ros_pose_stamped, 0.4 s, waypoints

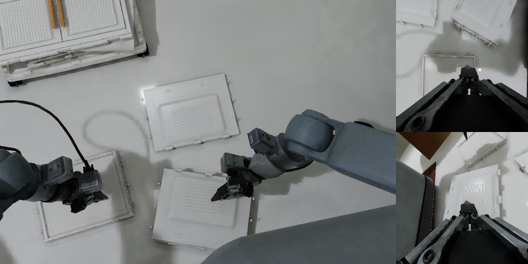R 226 -5 89, -24 71 -67, 88 -13 -45, 0. L 281 253 89, -12 -44 -89, -98 -7 17, 0. Camera 107 59 1182, 26 -5 -96, -20 -98 0
right_pose: {position: {x: 0.2260, y: -0.0052, z: 0.0891}, orientation: {x: -0.741, y: -0.532, z: -0.121, w: 0.390}}
right_gripper: {position: 0.0000}
left_pose: {position: {x: 0.2809, y: 0.2531, z: 0.0891}, orientation: {x: 0.725, y: -0.647, z: 0.105, w: 0.211}}
left_gripper: {position: 0.0000}

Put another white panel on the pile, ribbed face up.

right_pose: {position: {x: 0.2751, y: 0.0861, z: 0.0919}, orientation: {x: -0.647, y: -0.685, z: -0.177, w: 0.282}}
left_pose: {position: {x: 0.2887, y: 0.3517, z: 0.0911}, orientation: {x: 0.639, y: -0.743, z: 0.189, w: 0.062}}
